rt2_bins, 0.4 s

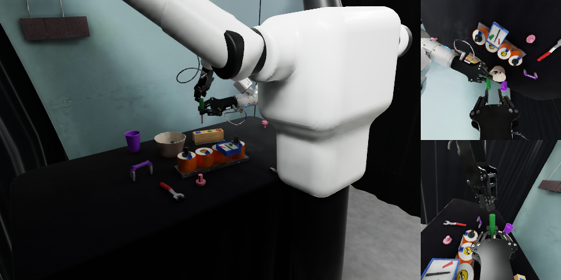R 475 47 217, 15 98 -11, 92 -10 38, 15. L 434 70 281, 54 -5 -84, -41 85 -32, 30. Camera -438 532 525, 80 -46 -39, -50 -87 -1

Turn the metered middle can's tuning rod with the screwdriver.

0 126 89 133 128 132 121 255 126 127 127 137 132 99 145
